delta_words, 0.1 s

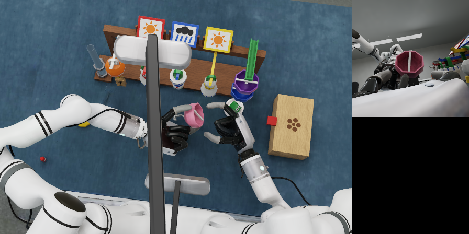R 90 1137 296, -84 -51 19, 11 19 98, 72, tips -4 79 140, -13 141 153, -14 79 81, -30 80 71, -46 83 61. L 45 1108 301, 80 -14 59, 43 81 -40, 61, tips 3 80 135, 19 135 150, 18 80 81, 34 81 71, 54 79 71. Camera 1354, 0 97 26, 100 0 0

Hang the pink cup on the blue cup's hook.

R left 21 up 14 away 2 tipnear 2 cw 1 open 6t500501500i500499500 L left 1 down 1 tipaway 0 close 45t500500500i500500500
